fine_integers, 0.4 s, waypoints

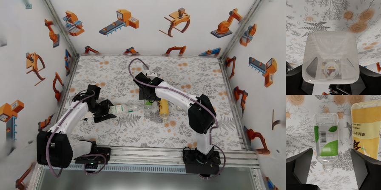R 322 -15 98, 48 -3 -88, -3 -100 2, 75. L 223 202 93, 13 -29 -95, 96 27 5, 56. Camera -135 6 942, 49 2 -87, 3 -100 -1
32188,-1520,9808,30180,-314,7646,7476,22286,20200,9299,17315,22600,-2159,5650

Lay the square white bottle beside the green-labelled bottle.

32128,-6164,10845,29980,-1605,7676,7526,25524,18294,10913,24839,15554,-1624,5306
